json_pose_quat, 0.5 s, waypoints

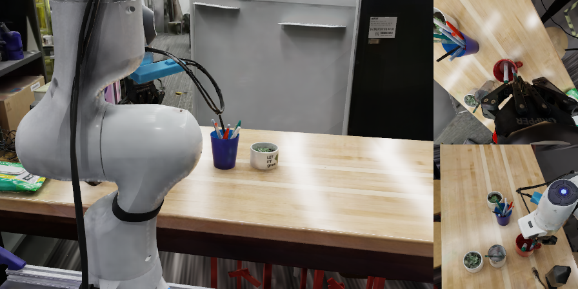R 488 113 141, 3 -9 -100, -78 62 -8, 9. Camera -527 -234 529, 91 14 -38, 16 -99 0
{"arm": {"position": [0.488, 0.113, 0.141], "rotation": [0.007, 0.432, -0.901, 0.047], "gripper": 0.009}}

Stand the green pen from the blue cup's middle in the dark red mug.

{"arm": {"position": [0.493, 0.113, 0.141], "rotation": [0.009, 0.430, -0.901, 0.059], "gripper": 0.000}}
